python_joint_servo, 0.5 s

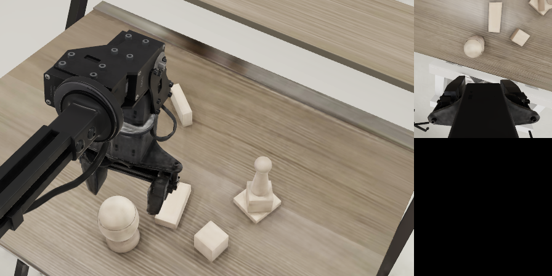R joints 11 -16 27 5 87 -7, 191 56 163, -17 6 -98, 28 -95 -11, 52. Camera -3 -168 601, 52 34 -78, 55 -83 0
arm.servo_j([0.196, -0.274, 0.474, 0.091, 1.523, -0.114])
arm.gripper.move(0.052)

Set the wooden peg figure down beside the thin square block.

arm.servo_j([0.093, -0.136, 0.362, 0.056, 1.478, -0.209])
